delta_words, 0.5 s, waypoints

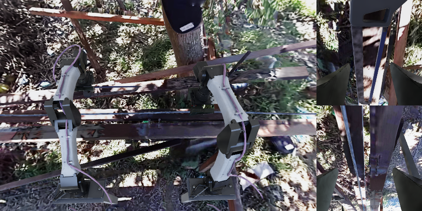R 182 699 440, 3 100 4, 1 4 -100, 86. L -370 786 629, -20 95 25, -15 -28 95, 63. Camera 1648, 2 84 54, 100 -3 0

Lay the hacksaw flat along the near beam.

R right 0 open 1 L right 5 down 74 near 19 tipnear 11 cw 3 tipleft 1 close 11
